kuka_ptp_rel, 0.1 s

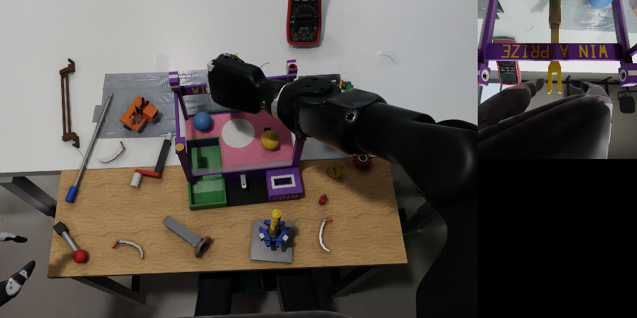R joints -107 -26 128 24 -32 9 -25, 601 13 207, 77 6 -63, -8 100 0, 33, tips -6 85 169, -6 141 177, -16 97 119, -34 98 119, -51 98 109. L joints 36 81 14 -42 -17 9 26, 297 326 213, 49 -65 -58, 86 28 42, 30, tips -14 93 170, -15 147 177, 1 103 122, 22 107 121, 38 110 118. Camera 149 -7 872, 40 1 -92, -3 -100 -3

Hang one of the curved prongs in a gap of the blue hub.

R: PTP_REL {A1 0.03, A2 0.00, A3 0.02, A4 0.09, A5 0.00, A6 -0.03, A7 -0.08}
R: GRIP(39.0)
L: GRIP(33.6)
